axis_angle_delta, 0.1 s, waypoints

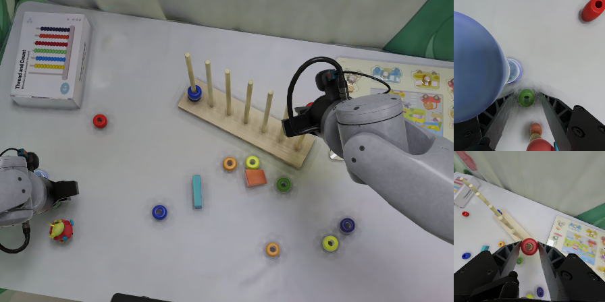R 424 -127 230, 45 21 -87, 41 -91 0, 27. L 243 328 17, 15 6 -99, 34 -94 0, 43. Camera 81 -39 1092, 28 4 -96, 16 -99 0

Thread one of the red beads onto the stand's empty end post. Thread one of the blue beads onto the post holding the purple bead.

right position: 0.0 0.0 -0.5; rotation: -0.10 0.25 0.96 0.6; gripper: 3.8
left position: -0.1 0.0 -0.2; rotation: -0.09 0.95 -0.31 0.1; gripper: 0.0
